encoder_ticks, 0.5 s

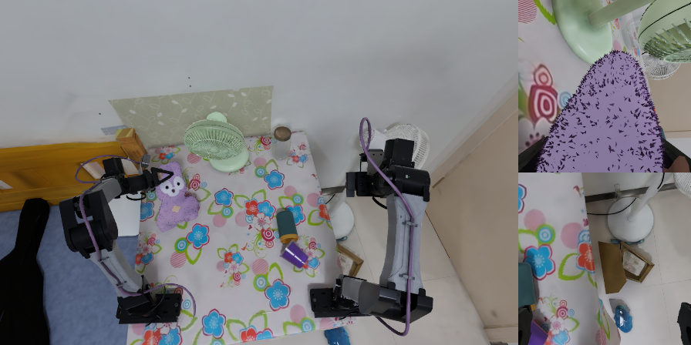R joints -14 74 91 -79 -6 -11, 272 -359 606, 47 0 -88, -2 -100 -1, 90. L joints 18 114 69 -19 66 -4, 432 290 422, 45 -81 -37, -20 -49 85, 59. Camera -119 -37 1312, 53 -2 -85, -3 -100 0
1893,2894,3080,1145,1976,1924,90,2255,3343,2831,1830,2798,2006,59

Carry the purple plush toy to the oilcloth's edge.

1893,2894,3080,1145,1976,1924,90,2277,3310,2673,1769,2790,1911,18
